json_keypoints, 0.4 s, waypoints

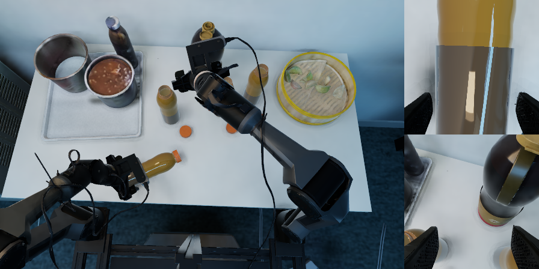R 381 -10 257, 65 19 -73, 29 -96 1, 68. L 128 198 34, 9 -22 -97, -88 -48 2, 75. Camera -8 -26 895, 32 -1 -95, 1 -100 1
{"right": {"points": [302.8, -32.0, 344.6, 368.8, 32.2, 256.0, 393.8, -51.7, 257.1]}, "left": {"points": [116.4, 224.4, 150.4, 85.9, 174.9, 35.0, 169.7, 220.4, 32.8]}}

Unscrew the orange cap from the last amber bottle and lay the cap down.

{"right": {"points": [302.7, -32.1, 344.5, 368.6, 32.2, 255.9, 393.6, -51.7, 257.0]}, "left": {"points": [119.3, 222.2, 146.3, 88.5, 175.7, 29.8, 172.7, 221.2, 28.7]}}
